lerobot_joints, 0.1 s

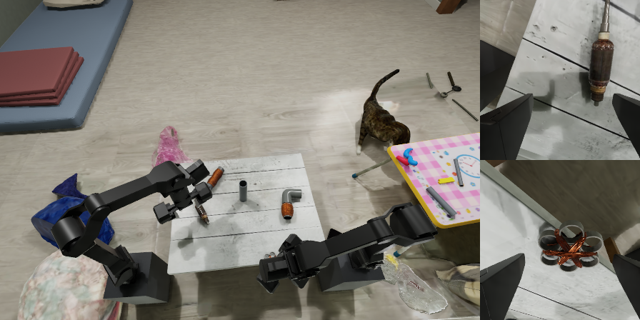R joints 99 91 49 -35 17 -128, 7 -99 29, 26 25 -93, -70 71 -1, 76. L joints -50 92 70 -69 0 -78, 175 189 102, 0 1 -100, 46 -89 -1, 69. Camera -167 13 902, 56 -2 -83, -6 -100 -1
{"right_j1.pos": 98.5, "right_j2.pos": 90.8, "right_j3.pos": 48.6, "right_j4.pos": -35.3, "right_j5.pos": 17.1, "right_j6.pos": -128.1, "right_grip.pos": 88, "left_j1.pos": -50.1, "left_j2.pos": 91.6, "left_j3.pos": 70.0, "left_j4.pos": -69.0, "left_j5.pos": -0.3, "left_j6.pos": -78.0, "left_grip.pos": 80}

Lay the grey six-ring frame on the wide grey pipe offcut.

{"right_j1.pos": 98.4, "right_j2.pos": 91.4, "right_j3.pos": 48.4, "right_j4.pos": -34.6, "right_j5.pos": 17.1, "right_j6.pos": -128.0, "right_grip.pos": 87, "left_j1.pos": -50.1, "left_j2.pos": 91.6, "left_j3.pos": 70.0, "left_j4.pos": -69.0, "left_j5.pos": -0.3, "left_j6.pos": -78.0, "left_grip.pos": 82}
